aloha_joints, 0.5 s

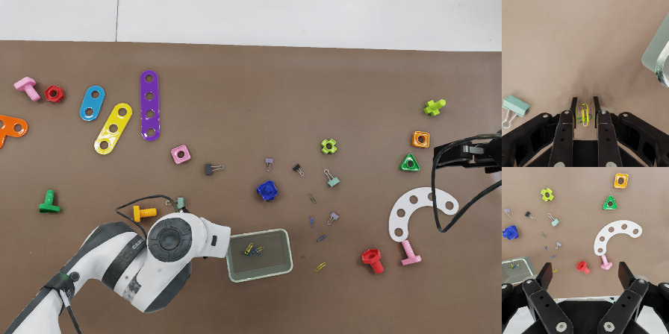R joints 4 -2 0 -96 0 93 10, 539 -356 346, -2 1 -100, -8 -100 -1, 88. L joints -29 6 -9 -137 1 143 21, 413 128 13, -1 0 -100, -83 -55 0, 23. Camera 451 16 883, 15 -3 -99, 1 -100 3
[-0.500, 0.109, -0.165, -2.389, 0.024, 2.487, 0.361, 0.26, 0.076, -0.039, -0.006, -1.670, 0.006, 1.618, 0.172, 1.00]

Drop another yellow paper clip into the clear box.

[-0.501, 0.106, -0.165, -2.394, 0.020, 2.489, 0.363, 0.08, 0.076, -0.039, -0.006, -1.670, 0.006, 1.618, 0.172, 1.00]
